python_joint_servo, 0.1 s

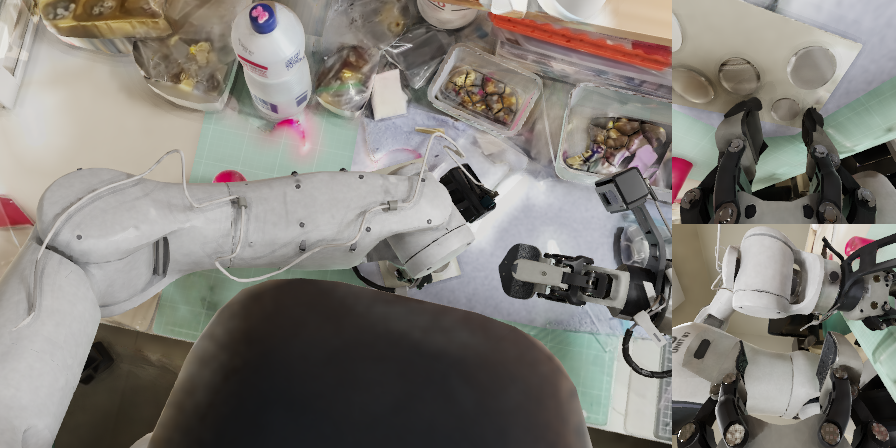R joints -60 -22 38 -95 58 -32 63, 312 -149 238, 1 100 0, 17 0 -98, 75. L joints 25 -88 1 -72 24 26 -75, 335 -43 23, 0 0 -100, -71 -70 0, 37. Camera 150 4 1100, 19 4 -98, 20 -98 0
right.servo_j([-1.053, -0.389, 0.670, -1.659, 1.008, -0.567, 1.101])
right.gripper.move(0.075)
left.servo_j([0.437, -1.535, 0.020, -1.257, 0.420, 0.461, -1.302])
left.gripper.move(0.037)

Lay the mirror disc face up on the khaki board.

left.servo_j([0.368, -1.494, 0.063, -1.334, 0.341, 0.501, -1.293])
left.gripper.move(0.036)
